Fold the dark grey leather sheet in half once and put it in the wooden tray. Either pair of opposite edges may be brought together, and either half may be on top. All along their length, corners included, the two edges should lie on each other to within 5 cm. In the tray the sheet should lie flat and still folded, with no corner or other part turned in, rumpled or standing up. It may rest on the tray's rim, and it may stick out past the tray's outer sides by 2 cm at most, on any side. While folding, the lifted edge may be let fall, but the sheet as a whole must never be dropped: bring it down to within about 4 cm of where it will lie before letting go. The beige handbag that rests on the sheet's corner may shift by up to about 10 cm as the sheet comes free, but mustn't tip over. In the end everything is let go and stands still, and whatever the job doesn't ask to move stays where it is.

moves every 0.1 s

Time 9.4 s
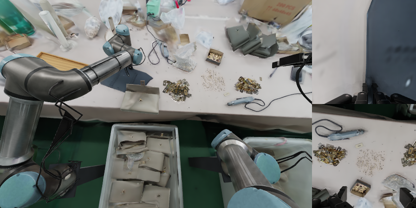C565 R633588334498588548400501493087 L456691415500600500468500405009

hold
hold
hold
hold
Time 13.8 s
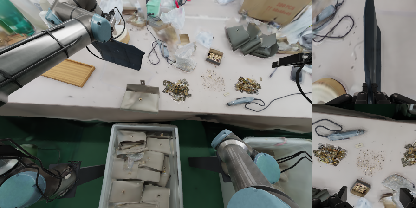C565 R633588334498588548400501493087 L439623408511594533470534411009

L423501507499499500491
L376502506498499501491
L389500504
L358501498
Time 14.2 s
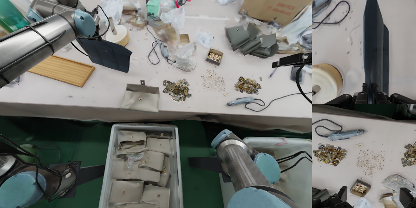C565 R633588334498588548400501493087 L417623410510594531470533410009

L392500495
L359501485499499500491
L391500486
L357501473
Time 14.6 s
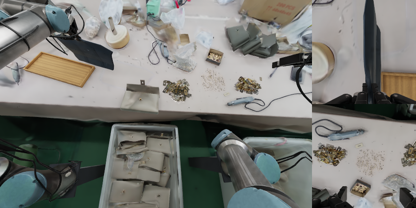C565 R633588334498588548400501493087 L390624408510595531471532410009

L390500477
L361501462500498500491
L394500468
L372500453
